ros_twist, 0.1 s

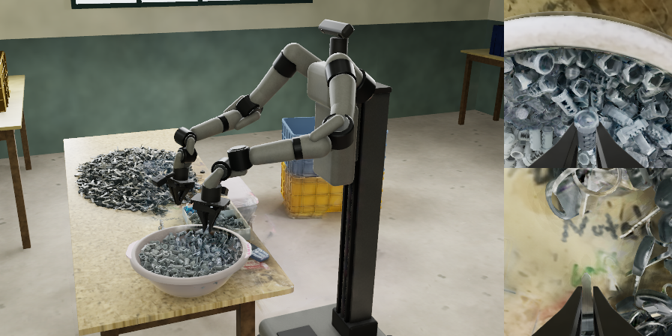R 514 -194 23, 14 5 -99, 34 -94 0, 8. L 525 253 124, 12 1 -99, -81 58 -9, 12. Camera 919 1699 856, -32 -88 -34, -94 34 0

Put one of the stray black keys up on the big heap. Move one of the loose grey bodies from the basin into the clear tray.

right_twist: {linear: {x: 0.013, y: 0.000, z: 0.083}, angular: {x: -0.03, y: -0.05, z: 0.01}}
right_gripper: {position: 0.003}
left_twist: {linear: {x: -0.002, y: -0.004, z: 0.014}, angular: {x: 0.00, y: 0.00, z: 0.00}}
left_gripper: {position: 0.005}
